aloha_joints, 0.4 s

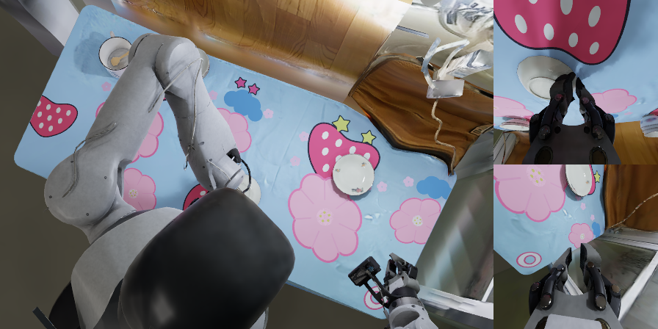R joints 17 -2 -38 -116 -79 -22 5, 391 -280 174, 50 45 -74, 82 5 57, 15. L joints -5 -67 54 -112 94 -37 -19, 218 154 16, -1 0 -100, -13 99 0, 0. Camera 149 -18 1470, 10 11 -99, 74 -67 0
[-0.085, -1.173, 0.942, -1.961, 1.642, -0.646, -0.340, 0.00, 0.291, -0.042, -0.668, -2.031, -1.382, -0.386, 0.083, 0.12]

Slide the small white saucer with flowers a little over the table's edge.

[-0.082, -1.195, 0.932, -1.951, 1.624, -0.649, -0.347, 0.00, 0.291, -0.042, -0.668, -2.031, -1.382, -0.386, 0.083, 0.13]
